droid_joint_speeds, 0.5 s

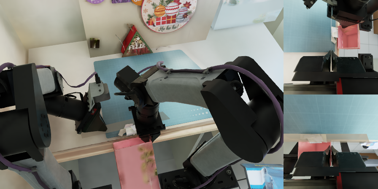R joints 31 83 39 -45 -1 30, 141 -61 10, 0 2 -100, 2 -100 -2, 3. L joints 1 97 46 -55 53 90, 203 61 33, -14 -81 -57, -96 -3 27, 2. Camera -120 28 706, 52 -13 -85, -21 -98 2

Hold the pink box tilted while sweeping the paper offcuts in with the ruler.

[-0.01, 0.03, 0.02, -0.03, -0.03, -0.03, 1.00, 0.03, 0.07, 0.02, -0.14, 0.08, 0.03, 1.00]
